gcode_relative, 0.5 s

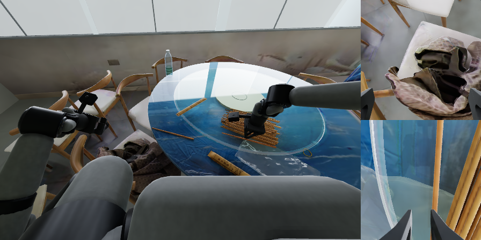R 404 -254 89, -3 2 -100, 94 -34 -3, 17. L 419 420 164, 65 4 -76, -18 -96 -21, 89. Base. Camera 61 60 549, 70 0 -72, 0 -100 0

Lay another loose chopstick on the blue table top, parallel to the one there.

T1 G91 G1 X-6.6 Y-30.7 Z-25.9 A-0.2 B0.2 C-0.8 S18.0
